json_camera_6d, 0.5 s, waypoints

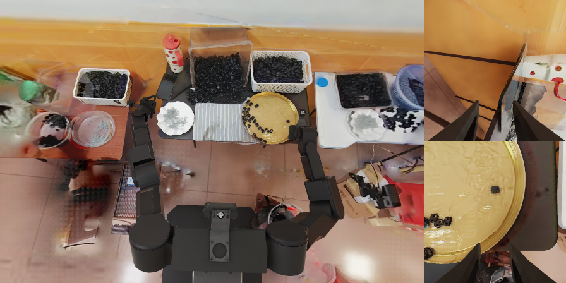R 396 -47 1216, 0 -10 99, 100 4 1, 34. L -311 -224 1343, 31 -67 67, 16 -66 -73, 39. Camera 1208, 2 -33 -95
{"right": {"position": [0.396, -0.047, 1.216], "rotation": [0.044, -0.994, -0.100, 0.999, 0.044, 0.009], "gripper": 0.034}, "left": {"position": [-0.311, -0.224, 1.343], "rotation": [-0.937, -0.337, 0.097, 0.162, -0.661, -0.733], "gripper": 0.039}}

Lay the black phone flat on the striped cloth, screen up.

{"right": {"position": [0.396, -0.047, 1.216], "rotation": [0.045, -0.994, -0.100, 0.999, 0.044, 0.009], "gripper": 0.035}, "left": {"position": [-0.295, -0.244, 1.347], "rotation": [-0.934, -0.343, 0.103, 0.165, -0.667, -0.727], "gripper": 0.040}}
